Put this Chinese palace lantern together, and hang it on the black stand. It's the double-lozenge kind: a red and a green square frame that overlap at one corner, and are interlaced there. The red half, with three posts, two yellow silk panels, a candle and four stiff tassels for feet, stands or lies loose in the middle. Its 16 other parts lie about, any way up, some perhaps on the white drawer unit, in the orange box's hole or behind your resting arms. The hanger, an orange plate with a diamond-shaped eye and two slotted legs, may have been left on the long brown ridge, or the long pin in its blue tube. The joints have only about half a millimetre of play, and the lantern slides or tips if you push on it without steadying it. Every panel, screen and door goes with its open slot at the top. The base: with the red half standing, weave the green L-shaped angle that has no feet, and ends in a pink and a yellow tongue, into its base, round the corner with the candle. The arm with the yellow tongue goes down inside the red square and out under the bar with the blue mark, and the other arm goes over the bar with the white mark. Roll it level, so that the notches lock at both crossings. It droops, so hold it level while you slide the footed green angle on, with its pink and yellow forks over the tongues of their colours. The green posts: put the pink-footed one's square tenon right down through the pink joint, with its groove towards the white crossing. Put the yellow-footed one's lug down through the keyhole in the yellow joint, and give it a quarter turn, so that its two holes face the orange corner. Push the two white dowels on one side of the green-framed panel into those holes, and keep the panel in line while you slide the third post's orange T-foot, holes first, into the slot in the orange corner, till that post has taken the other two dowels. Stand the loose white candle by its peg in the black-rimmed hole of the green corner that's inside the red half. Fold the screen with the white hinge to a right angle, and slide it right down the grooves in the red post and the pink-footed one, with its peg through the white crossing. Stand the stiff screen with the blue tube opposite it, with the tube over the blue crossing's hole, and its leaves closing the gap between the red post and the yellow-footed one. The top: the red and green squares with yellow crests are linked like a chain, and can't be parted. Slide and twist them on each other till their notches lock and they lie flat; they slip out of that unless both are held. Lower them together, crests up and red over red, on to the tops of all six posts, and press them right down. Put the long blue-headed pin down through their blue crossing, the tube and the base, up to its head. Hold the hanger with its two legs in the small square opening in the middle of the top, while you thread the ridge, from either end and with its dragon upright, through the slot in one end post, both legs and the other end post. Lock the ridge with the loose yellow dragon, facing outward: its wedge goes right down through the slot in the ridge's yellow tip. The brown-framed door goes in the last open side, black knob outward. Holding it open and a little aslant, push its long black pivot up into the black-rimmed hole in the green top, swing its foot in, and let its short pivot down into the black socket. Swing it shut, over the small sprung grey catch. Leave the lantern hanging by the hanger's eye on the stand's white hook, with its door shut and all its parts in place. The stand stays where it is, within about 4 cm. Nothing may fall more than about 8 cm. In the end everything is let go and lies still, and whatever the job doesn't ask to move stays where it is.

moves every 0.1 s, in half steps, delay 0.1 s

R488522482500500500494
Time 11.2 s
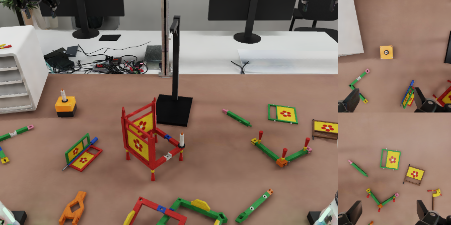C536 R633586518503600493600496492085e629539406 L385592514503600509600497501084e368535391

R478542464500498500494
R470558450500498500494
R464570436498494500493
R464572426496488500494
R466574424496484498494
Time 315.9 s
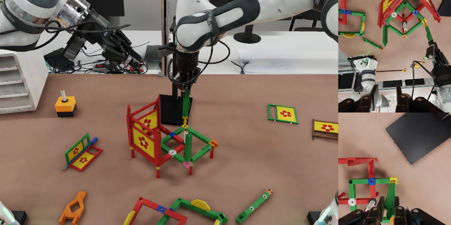C536 R515651480500600499571500571016e597545402 L478595438575566496507498600029e375545333

R502502504
hold
hold
hold
hold
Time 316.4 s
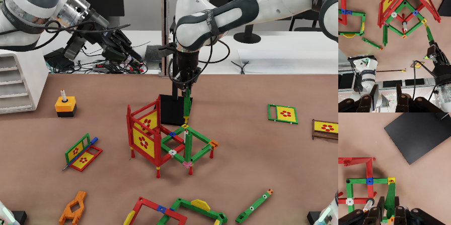C536 R516651481501600499570500571016e596545403 L478595438575566496507498600029e375545333

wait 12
R500500498
R500502498500502502490
R500504496
R500506496
R498506494
R498508494
R498508494
R498508494
R500508494
R500508496
R500508496
R500506496
R498504496
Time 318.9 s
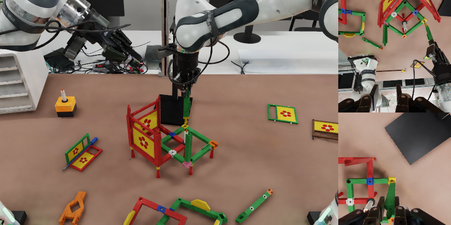C536 R516652481501600499570500571016e596545403 L478595438575566496507499600029e375544333

R498502496
R498498496
R498498498
R500496498
R500496498
R500496498
R500496498
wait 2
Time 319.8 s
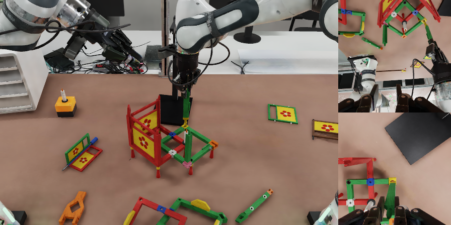C536 R515652481500600499571500571016e596545403 L478595438575566496507498600029e375544333

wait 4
R502508498
R502514498
R502518500
R500516502
R496514504
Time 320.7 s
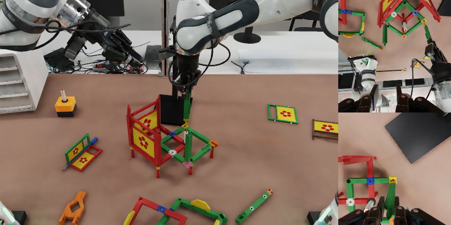C536 R516653480501600499571501570016e596545402 L478595438575566496507498600029e375544333

R496512504
R496514504
R496516504
R496520504
R496522504
R496522504
R498522504
R498520504
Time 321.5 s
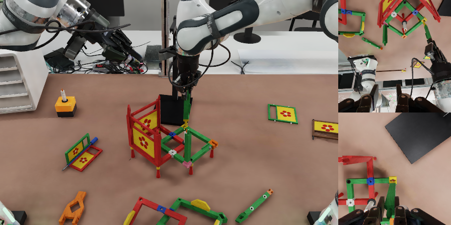C536 R516654480500600499571501570016e596545402 L478595438575566496507498600029e375544333

R498520504
R498520504
R500520502
R500520502
R500520500
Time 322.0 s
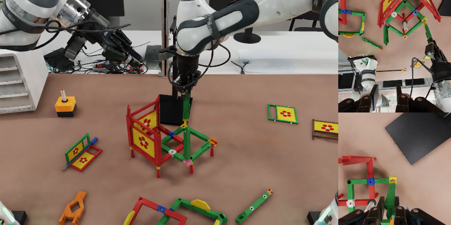C536 R515654480499600499571501570016e596545402 L478595438575566496507498600029e375544333

R500520500
R500520500
R502520500
R502520500
R502520500
R500518500498498500490
R500516500
R500514502
R500512502
R498510502
R498508502
R498506502
R496504502498496500490
R496502504
R494502504
R496502506
R496502508
R498502506
R500502506
R500502504
R500502502
R498502502
R496502502
R494502504
R494502504
R496502504
R498502504
R498504504
R498506504
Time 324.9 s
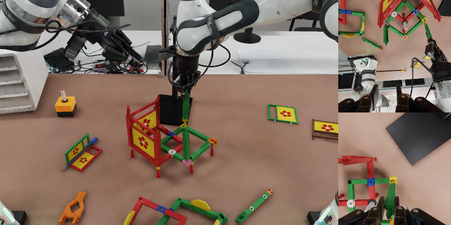C536 R515654480499600499571501570016e596545402 L478595438575566496507498600029e375544333

R498506504
R498506504
R498506504
R498506504
R498506504
R498506504
R498506504
R496506504
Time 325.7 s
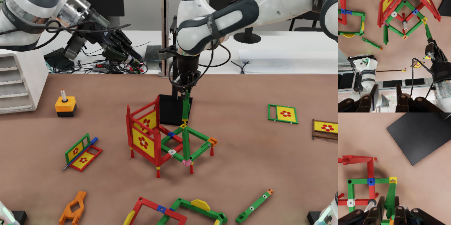C536 R515654480498600499570502571016e596545403 L478595438575566496507498600029e375544333

R496506504
R498506502
R500506502
R500504500
R502504500
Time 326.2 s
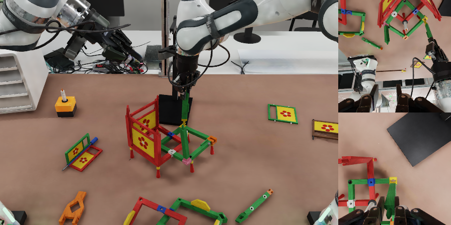C536 R514654481498600499570502571016e596545403 L478595438575566496507498600029e375544333

R502504500
R504504500
R504504500
R504504500
R504504500
R504504500
R502504500
R500504500500498498490
R498504500
R496502502
R496502502500496498490
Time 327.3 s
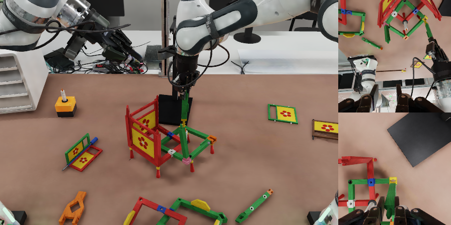C536 R514654481498600499570502571016e596546403 L478595438575566496507498600029e375544333

R494502502
R496502504
R498502504
R502502504
R504500504
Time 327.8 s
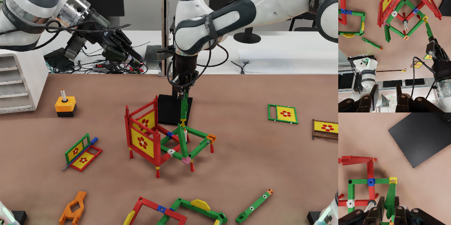C536 R513654481498600499569502573016e595546403 L478595438575566496507498600029e375544333

R506500502
R506500500
R506500498
R506500496
R504500496
R502500494
R500500494
R498500496
hold
R498500498
R498500500
R498500502
R500500502
R502500502
R502500500
R502500498
R502502498
R502504498
R502504498
R502504498
R502504498
R502504498
R502504498
R502504498
R502504498
R502504498
R502504498
R502504498
R502504498
R502504498
R502504498
R502504498
R502502498
R502500498
hold
R502498498
R502496498
R502496498
R502494498
R502492498
R502490498
R502490498
R502488498
R502486498
R502486498
R502486498
R502486498
R502486498
R502486498
R502486500
R500488502
R500488502
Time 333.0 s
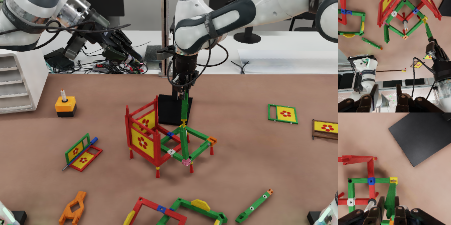C536 R514654481499600498569502573016e595546404 L478595438575566496507498600029e375544333

R500490502
R500492502
R502494500
R502494500
R504496500
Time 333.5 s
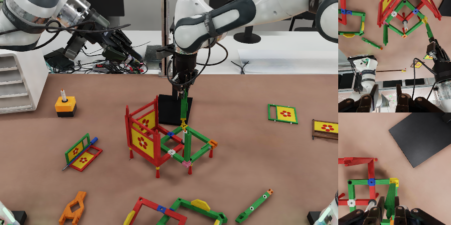C536 R513653481499600498569502573016e595546404 L478595438575566496507498600029e375544333

R504496498
R504498498
R504500498
R502502496
R502502496
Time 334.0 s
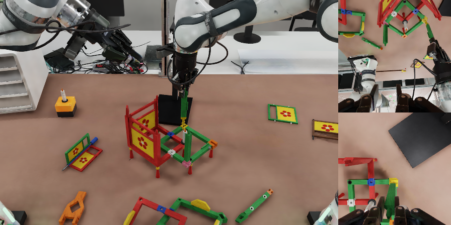C536 R513652481499600499568502573016e595546403 L478595438575566496507498600029e375544333

R502502498
R502502498
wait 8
R502500500
hold
R504502500
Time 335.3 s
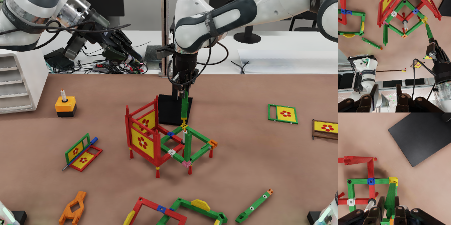C536 R514653481499600499569502573016e596546403 L478595438575566496507498600029e375544333

R504504502
R502504502
R500502504
R500502504
R500500506
R500502504
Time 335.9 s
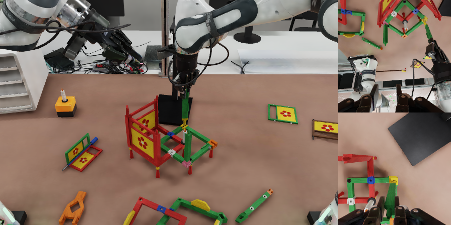C536 R514653481499600498569502573016e596546403 L478595438575566496507498600029e375544333

R500500504
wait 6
R500502500
R500504500
R500506500
R500508500
R500508500
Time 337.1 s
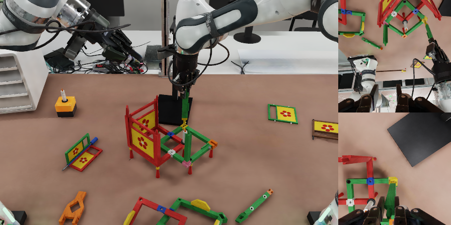C536 R514653481499600499569502572016e596546403 L478595438575566496507498600029e375544333

R500508500
R498506500
R498506502
R498504502
R498504502
R498504502
R498504502
R498504502
R498504502
R498504502
R498502502
R498502502
R498502502
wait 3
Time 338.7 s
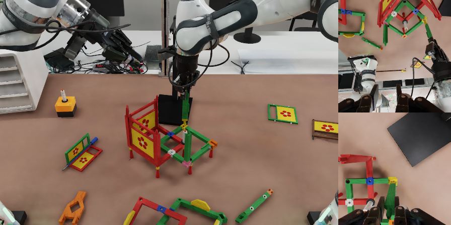C536 R515654481499600499569501573016e596546403 L478595438575566496507498600029e375544333

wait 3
R496498502
R494498500
R492498500
R490498500
R488498502
R486500500
R486500500
R486500498
R484500498
R484500498
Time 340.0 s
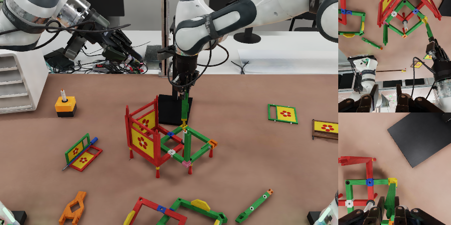C536 R514654481499600499569501573016e595546403 L478595438575566496507498600029e375544333

R486500498
R488500498
R490500498
R490500498
R490500498
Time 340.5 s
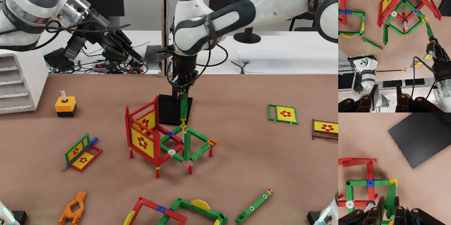C536 R513654482499600499568501573016e595546404 L478595438575566496507498600029e375544333

R494500496
R496500496
R498500496
R498498496
R498498496
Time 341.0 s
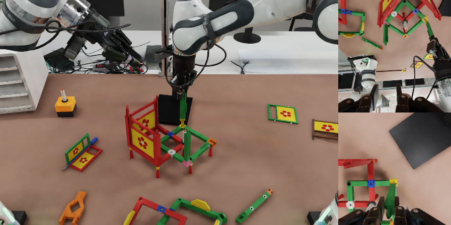C536 R512654482499600499568501573016e594547404 L478595438575566496507498600029e375544333

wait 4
R502502498
R504504498
R504506498
R504508498
R506508498
R506510498
R506512498
R508512498498498502490
R508512498
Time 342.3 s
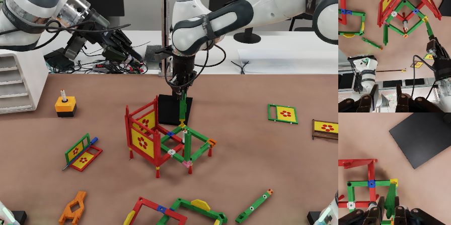C536 R512655481499600499569501573016e594547404 L478595438575566496507498600029e375544333

R506510498
R506508498
R506508498
R506508498
R506508498
R504508498
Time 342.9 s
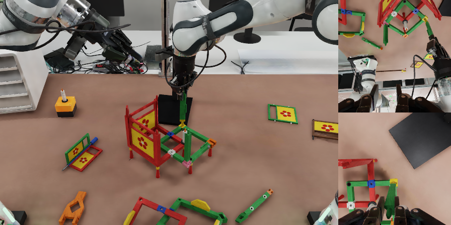C536 R512655481499600498569502573016e594547404 L478595438575566496507498600029e375544333

R504504498
hold
R500496500
R500494500
R500494500
R500494500
R500494500
R500494500
R500494500
R500494500
R500498500
R500502498
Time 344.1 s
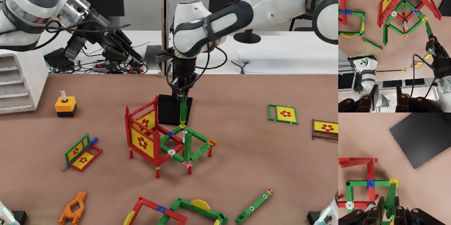C536 R513657481498600498568503573016e594547404 L478595438575566496507498600029e375544333

R500508498
R500510498
R500514498
R500518498
R500522498502500498490
R500524498
R500526500
R500526500
R500524500
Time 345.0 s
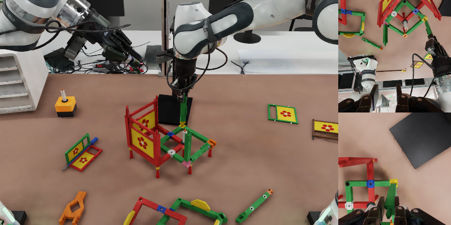C536 R513658481498600498568503573016e594547404 L478595438575566496507498600029e375544333

R498522500
R498520500
R498518502
R498518502
R498518502
R498516502
R498512502
